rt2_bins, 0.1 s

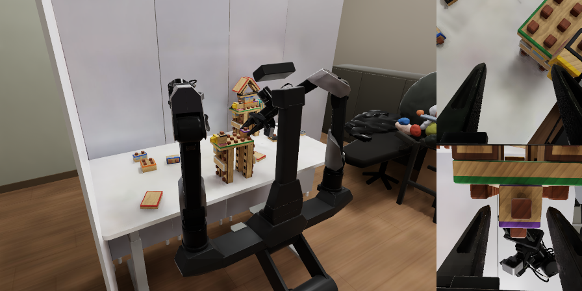R 224 -22 204, 3 87 -50, -100 4 0, 50. L 236 187 251, 44 -59 -67, -80 -61 1, 63. Camera -638 602 613, 79 -45 -41, -49 -87 0

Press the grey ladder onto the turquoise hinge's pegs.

0 128 120 134 127 129 129 120 128 117 130 127 127 118 89
